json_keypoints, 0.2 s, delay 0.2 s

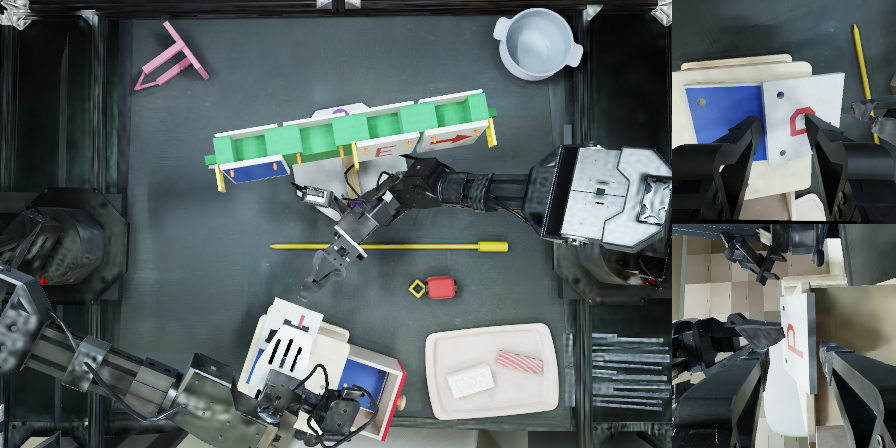R -70 48 121, -70 71 0, -1 -1 -100, 33. L -153 83 134, 17 -1 -99, 92 -37 16, 35. Camera 4 -9 862, 4 1 -100, 0 -100 -1
{"right": {"points": [13.8, -37.7, 121.2, -70.1, 48.1, 147.4, -70.6, 47.6, 94.7]}, "left": {"points": [-173.5, 84.9, 252.8, -127.9, 73.3, 138.9, -178.6, 93.6, 130.0]}}

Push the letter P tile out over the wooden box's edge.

{"right": {"points": [15.6, -11.0, 97.3, -73.6, 64.3, 136.1, -80.1, 64.8, 83.1]}, "left": {"points": [-173.2, 86.9, 260.9, -129.1, 73.7, 146.8, -179.1, 93.1, 138.2]}}
